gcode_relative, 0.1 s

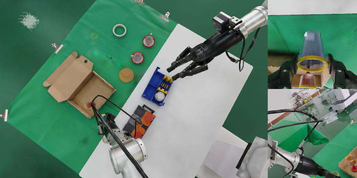R 351 -116 383, 38 85 -36, 70 -52 -48, 36. L 522 223 63, 50 -1 -87, 1 100 -1, 51. Camera 402 84 886, 8 -13 -99, -83 -55 0

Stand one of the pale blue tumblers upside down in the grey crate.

T2 G91 G1 X-0.2 Y-0.1 Z-0.3 A0.0 B0.0 C0.0 S37.2
